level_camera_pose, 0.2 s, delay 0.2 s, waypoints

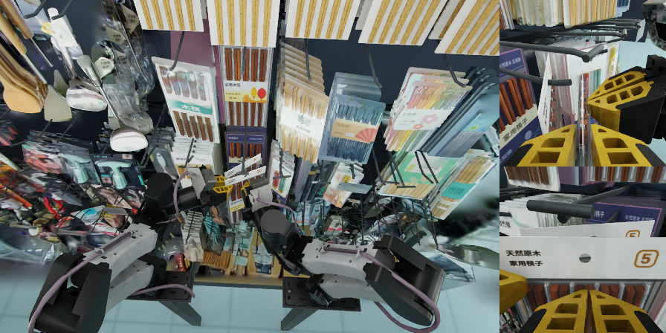R 9 735 405, -37 9 92, 93 -2 37, 0. L -47 724 400, 92 8 39, 39 -1 -92, 9. Camera 1713, 1 84 54, 100 -2 0
R502684351463509592593498537000 L488681350592508539539499408009

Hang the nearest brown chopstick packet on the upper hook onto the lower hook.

R501682355463507593593498537000 L487680351591507542542501409000
